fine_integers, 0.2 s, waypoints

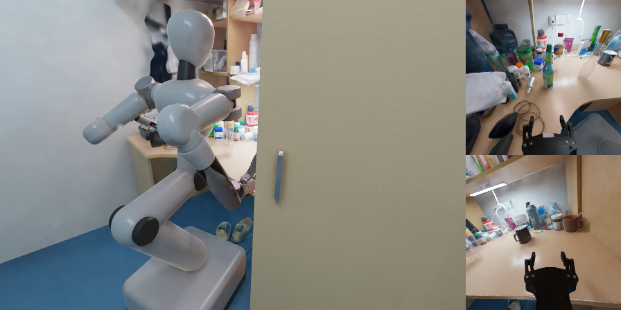R 96 -384 275, 96 -26 -7, -27 -93 -24, 69. L 261 412 313, 73 -36 -58, -44 -90 -1, 69. Camera -796 -711 769, 79 47 -39, 51 -86 0
9645,-38386,27470,22129,-5651,21340,6859,26130,41177,31267,25566,-5985,13186,6939

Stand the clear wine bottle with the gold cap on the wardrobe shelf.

14416,-34929,26862,22969,-5697,22372,6940,26130,41177,31267,25566,-5985,13186,6940
